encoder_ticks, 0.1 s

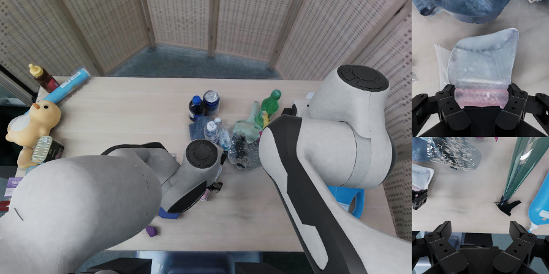R joints -13 -25 13 -150 5 115 -52, 347 -247 247, -17 0 -98, 5 -100 -1, 85. L joints -29 15 -8 -148 7 162 -65, 342 -21 33, -1 1 -100, -40 -92 0, 68. Camera 192 -26 854, 36 -1 -93, 3 -100 2
1906,1763,2196,342,2110,3359,1455,85,1719,2221,1953,364,2124,3890,1313,68

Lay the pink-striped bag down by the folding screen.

1906,1763,2196,342,2110,3359,1455,85,1731,2096,1925,312,2066,3827,1343,28
